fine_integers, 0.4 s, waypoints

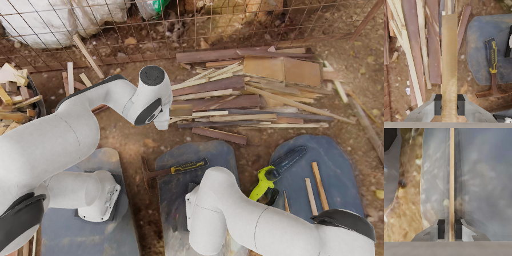R -190 -680 22, 1 34 -94, 29 -90 -33, 14. L 344 -26 257, 0 1 -100, -99 -16 0, 20. Camera 80 -170 1098, 22 3 -97, 12 -99 0
-19001,-67996,2235,-27638,-4130,-871,1370,34380,-2559,25669,-23915,20305,127,1971

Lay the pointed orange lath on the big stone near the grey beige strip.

-15874,-69802,8325,-27954,-3011,-1057,1488,34393,-2551,25659,-23915,20336,133,0
